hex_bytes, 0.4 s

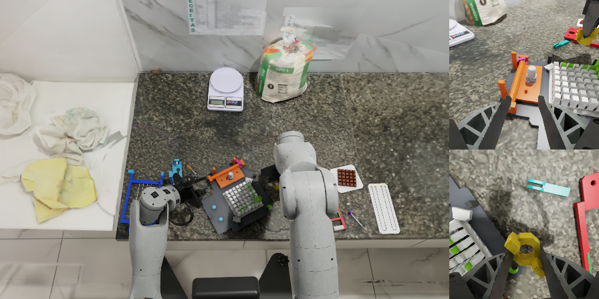R 215 1157 479, -1 100 0, 100 1 -3, 33. L -46 1136 473, 63 55 54, 64 1 -76, 37. Camera 1236, 2 88 47, 100 -2 0

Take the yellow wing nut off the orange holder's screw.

7CF8D59FB7F17F8822BF57655FF6895F674798689A
